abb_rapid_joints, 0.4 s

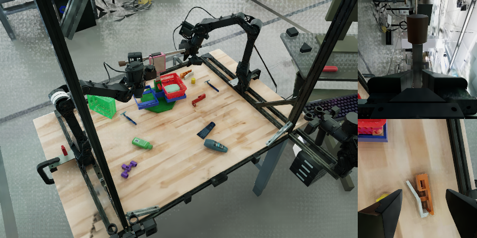R joints -54 88 63 -45 -7 -44, 261 -247 116, 20 30 -93, 97 -19 14, 46. L joints 7 89 51 36 -58 90, 190 79 289, 90 -43 0, 0 0 100, 14. Camera -791 462 1036, 57 -36 -74, -53 -85 0
T_ROB_R: MoveAbsJ [-53.7,87.7,62.6,-45.5,-7.0,-43.6], vmax, fine, tool0;
T_ROB_R: g_MoveTo 45.9;
T_ROB_L: MoveAbsJ [6.5,89.0,51.0,36.3,-58.5,89.7], vmax, fine, tool0;
T_ROB_L: g_MoveTo 13.8;

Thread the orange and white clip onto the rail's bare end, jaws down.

T_ROB_R: MoveAbsJ [-55.3,97.2,67.6,-51.1,-2.7,-50.2], vmax, fine, tool0;
T_ROB_R: g_MoveTo 46.3;
T_ROB_L: MoveAbsJ [6.9,88.4,50.5,36.2,-58.1,89.6], vmax, fine, tool0;
T_ROB_L: g_MoveTo 0.0;
